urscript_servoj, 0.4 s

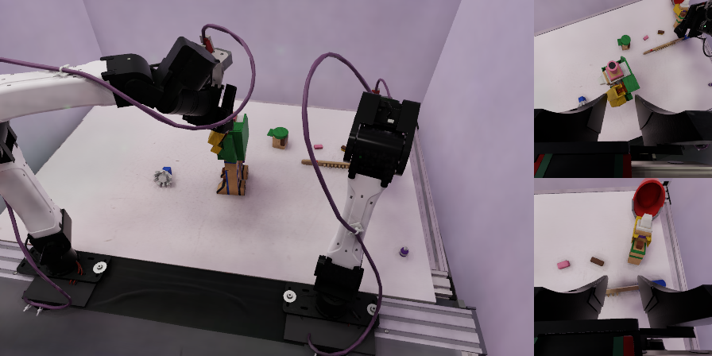R joints -12 105 57 14 -4 -6, 475 -400 72, 84 -10 -54, -9 -99 5, 60. L joints -62 89 88 -39 -33 -25, 270 -18 265, 79 -30 -54, -35 -94 0, 56. Camera -346 -219 727, 70 11 -71, 15 -99 0
servoj([-0.2075, 1.8296, 1.0028, 0.2518, -0.0726, -0.1105]) # right
rq_move(91) # right
servoj([-1.0805, 1.5557, 1.5333, -0.6832, -0.5702, -0.4433]) # left
rq_move(103) # left

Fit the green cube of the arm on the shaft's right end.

servoj([-0.2083, 1.9029, 0.9214, 0.5589, 0.0686, 0.0064]) # right
rq_move(90) # right
servoj([-1.0803, 1.5649, 1.5615, -0.6421, -0.6608, -0.4391]) # left
